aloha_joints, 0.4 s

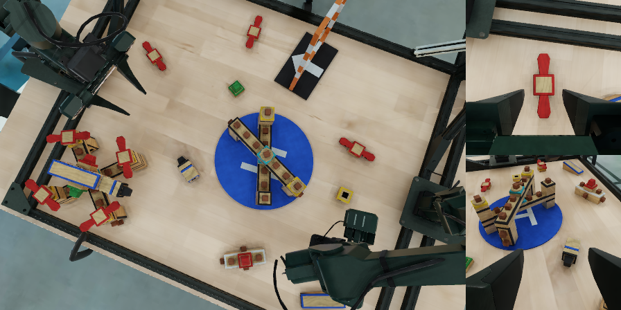R joints -11 25 24 -27 0 0, 54 -230 199, 20 86 -47, 97 -22 0, 49. L joints 40 106 62 -72 -15 28, 166 331 60, -7 50 -86, 99 14 0, 50. Camera 158 31 766, -14 -7 -99, -38 93 -1
[0.704, 1.857, 1.085, -1.258, -0.262, 0.486, 0.62, -0.200, 0.442, 0.424, -0.473, -0.007, -0.003, 0.61]

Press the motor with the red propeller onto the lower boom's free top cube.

[0.737, 1.871, 0.973, -1.115, -0.276, 0.516, 0.26, -0.200, 0.442, 0.424, -0.473, -0.007, -0.003, 0.62]
